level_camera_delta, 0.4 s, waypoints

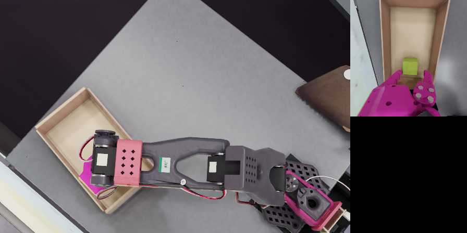R -91 753 75, -7 100 1, 72 5 69, 41. Camera 806, 0 98 20, 100 0 0

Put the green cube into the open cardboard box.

R549434496501500524501
